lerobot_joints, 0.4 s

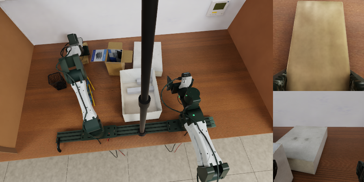R joints 6 0 0 -5 0 4, 240 -217 188, 99 12 -8, 12 -99 -5, 93. L joints 13 148 118 -22 4 5, 622 388 35, 63 8 -78, 13 -99 0, 66. Camera -190 34 890, 46 -3 -89, -9 -100 -2
{"right_j1.pos": 6.4, "right_j2.pos": 0.3, "right_j3.pos": -0.1, "right_j4.pos": -4.9, "right_j5.pos": -0.4, "right_j6.pos": 3.5, "right_grip.pos": 100, "left_j1.pos": 13.2, "left_j2.pos": 147.6, "left_j3.pos": 118.1, "left_j4.pos": -21.9, "left_j5.pos": 3.7, "left_j6.pos": 4.9, "left_grip.pos": 70}

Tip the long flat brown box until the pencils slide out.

{"right_j1.pos": 6.4, "right_j2.pos": 0.3, "right_j3.pos": -0.1, "right_j4.pos": -4.9, "right_j5.pos": -0.4, "right_j6.pos": 3.5, "right_grip.pos": 100, "left_j1.pos": 12.4, "left_j2.pos": 152.2, "left_j3.pos": 126.2, "left_j4.pos": -26.2, "left_j5.pos": 4.8, "left_j6.pos": 7.4, "left_grip.pos": 26}
